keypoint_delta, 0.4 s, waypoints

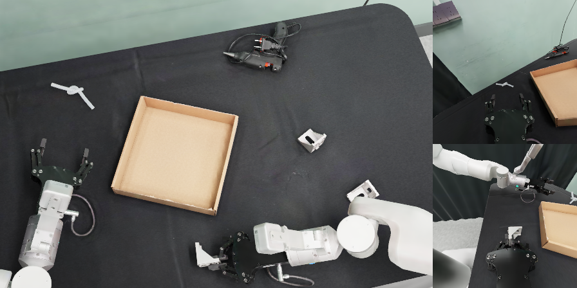R -1 943 159, -93 35 -11, -11 0 99, 6. L -281 898 354, 7 13 99, 93 34 -11, 70. Camera 976, 0 92 38, 100 0 0

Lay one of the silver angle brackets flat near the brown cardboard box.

R500511499499497505500497492
